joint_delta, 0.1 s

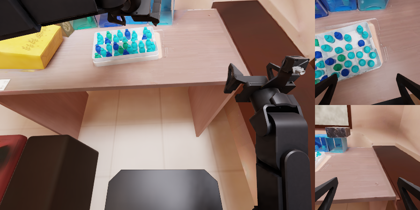R joints 10 5 -1 -130 -3 -2 32, 494 -224 123, 100 -2 -4, -2 -100 2, 99. L joints 84 -26 -86 97 89 62 -55, 665 80 151, 51 -13 -85, -15 -99 6, 99. Torso joints 140. Base. Camera 221 23 400, 50 1 -87, 0 -100 -1

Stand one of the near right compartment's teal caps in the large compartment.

L529489461492529524508500 B500500500
